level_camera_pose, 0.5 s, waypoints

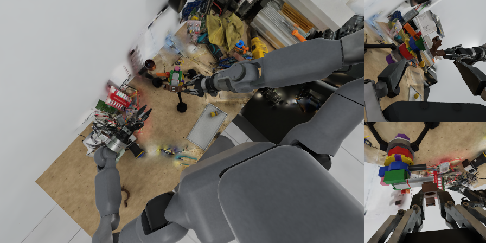R 7 823 245, -69 72 9, -12 0 -99, 24. L -154 858 166, 65 -4 76, 40 -83 -38, 87. Camera 1094, 0 99 12, 100 0 0
R502706311431572509488500401024 L461714292565496576540417462087

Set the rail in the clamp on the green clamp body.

R502706315432573509488501401000 L461715292565496576540417462088
